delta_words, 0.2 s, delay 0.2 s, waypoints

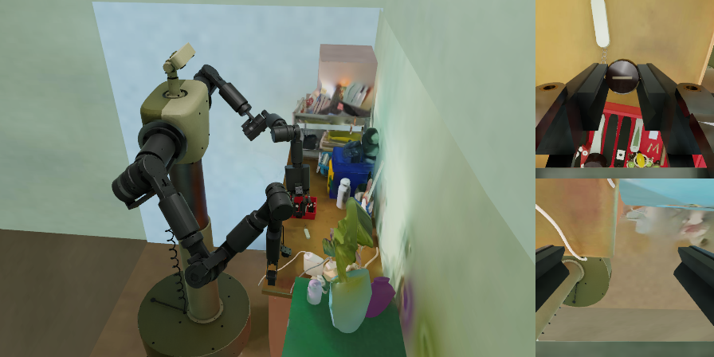R 17 999 907, -2 100 2, -10 2 -99, 78. L 128 1038 1275, 6 97 -21, -100 5 -4, 24. Camera 1110, 0 56 83, 100 0 0

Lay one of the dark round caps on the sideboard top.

L left 51 down 13 near 59 tipnear 10 ccw 6 tipleft 2 close 5
